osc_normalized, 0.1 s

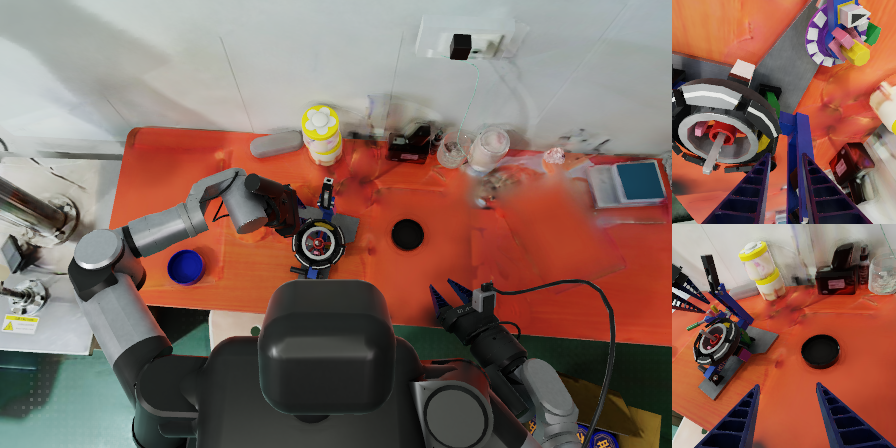R 226 -279 214, 82 42 -39, 32 -90 -29, 50. L 421 43 158, 20 -34 -92, 98 11 17, 29. Camera 41 -34 1244, 31 0 -95, -1 -100 0

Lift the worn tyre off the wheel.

[0.000, 0.000, 0.000, 0.000, 0.000, 0.000, 0.02, -0.011, -0.015, 0.003, 0.014, -0.006, -0.018, 0.42]
